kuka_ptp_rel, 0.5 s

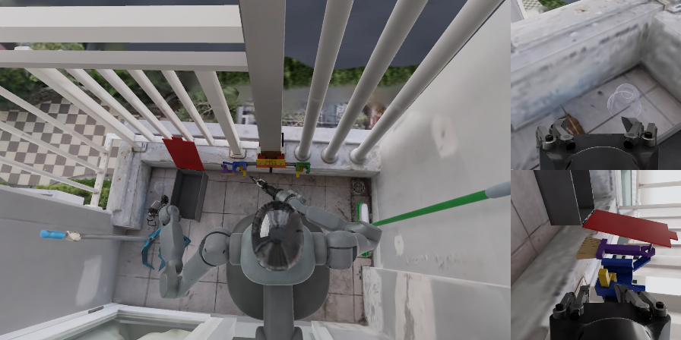R joints -47 56 -37 107 -67 -12 -10, 367 141 290, 54 77 -33, 16 29 94, 36. L joints 99 -54 -58 -92 -76 23 -39, 237 701 170, 31 56 -77, 84 -54 -5, 79. Camera -11 6 1834, 26 7 -96, 4 -100 -7

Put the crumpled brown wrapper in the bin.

R: GRIP(33.9)
L: PTP_REL {A1 -9.89, A2 0.14, A3 -1.28, A4 10.25, A5 -14.30, A6 1.64, A7 -10.79}
L: GRIP(79.7)
